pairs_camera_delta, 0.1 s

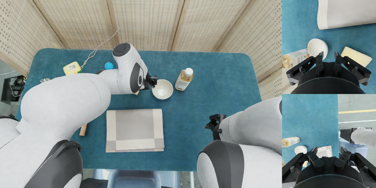R 230 160 532, -3 39 92, -11 91 -39, 85. L 39 -42 837, 33 35 88, -94 10 31, 42. Camera 862, 0 -36 -93

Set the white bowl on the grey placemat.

L: position x=+2 y=+0 z=+3 rotation rx=+0.1 ry=+0.3 rz=-0.2 grip=+1
